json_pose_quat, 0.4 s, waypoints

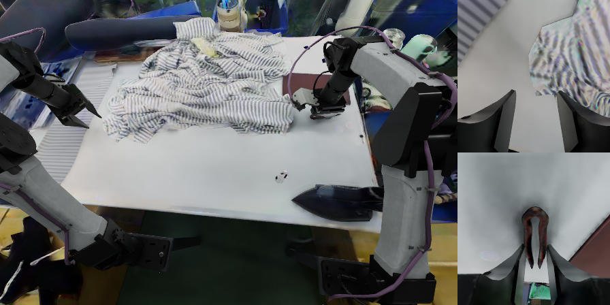R 492 -261 13, -1 6 -100, 98 21 1, 25. L 375 549 76, 20 8 -98, 75 -66 10, 50. Camera 72 2 566, 40 11 -91, 11 -99 -7
{"right": {"position": [0.492, -0.261, 0.013], "rotation": [0.022, -0.627, -0.779, -0.022], "gripper": 0.025}, "left": {"position": [0.375, 0.549, 0.076], "rotation": [0.005, 0.904, 0.415, 0.106], "gripper": 0.050}}

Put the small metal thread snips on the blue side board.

{"right": {"position": [0.490, -0.261, 0.051], "rotation": [0.027, -0.627, -0.779, -0.017], "gripper": 0.000}}
